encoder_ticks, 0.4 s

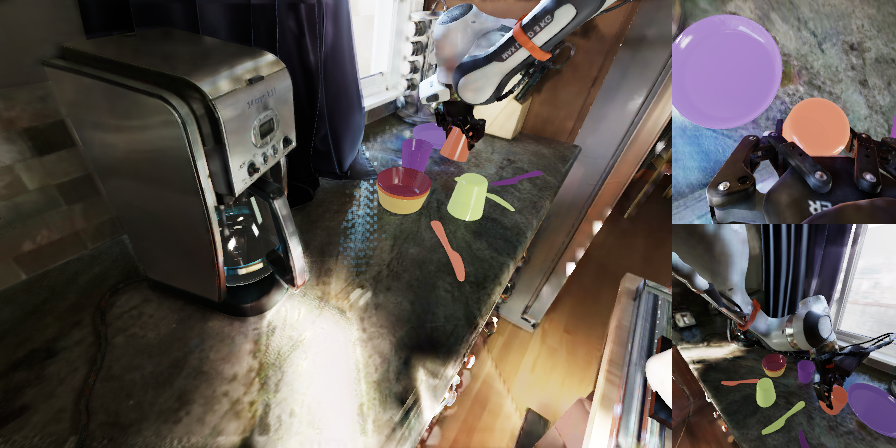R joints -26 24 3 -109 -38 134 -75, 567 -330 60, -6 -43 -90, -98 21 -3, 68. Camera 258 541 428, 52 -60 -61, -75 -67 1
1747,2318,2084,810,1619,3574,1196,68

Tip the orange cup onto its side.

1643,2313,2142,843,1885,3521,1085,27
